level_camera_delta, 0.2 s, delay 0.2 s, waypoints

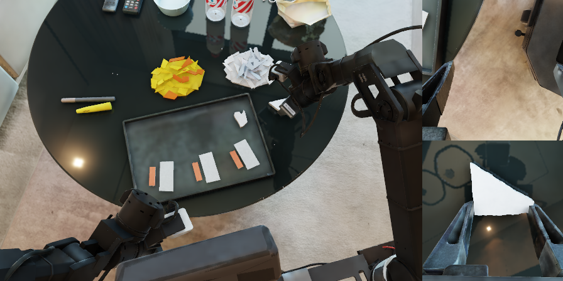R 208 801 401, -20 96 19, 70 1 72, 52. L -100 717 48, 31 94 15, 43 0 -90, 99. Camera 819, 0 94 35, 100 0 0

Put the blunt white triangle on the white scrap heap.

R496467505503499501459 L500500500499500500501
